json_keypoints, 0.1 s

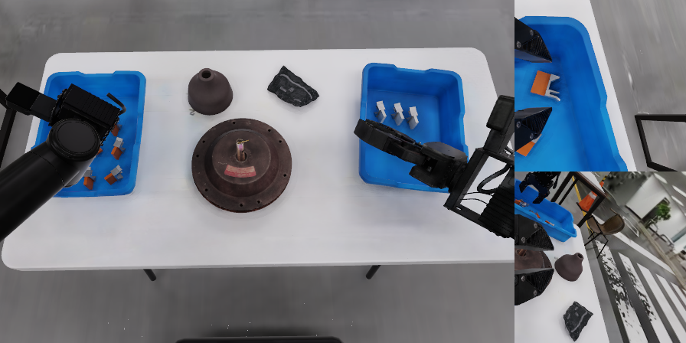R 466 -189 273, 67 65 -36, 35 -70 -63, 21. L 496 431 70, -3 55 -83, 96 -21 -17, 52. Camera 147 5 864, 38 -1 -93, -1 -100 0
{"right": {"points": [385.9, -267.2, 315.9, 458.7, -174.4, 285.9, 472.9, -203.0, 260.0]}, "left": {"points": [500.3, 364.4, 169.4, 531.3, 423.4, 63.3, 461.6, 438.3, 75.9]}}

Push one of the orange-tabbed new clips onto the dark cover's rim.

{"right": {"points": [385.7, -267.2, 315.7, 458.7, -174.7, 285.6, 472.7, -202.8, 260.2]}, "left": {"points": [502.1, 367.1, 164.5, 533.3, 426.9, 58.7, 463.2, 441.8, 71.5]}}
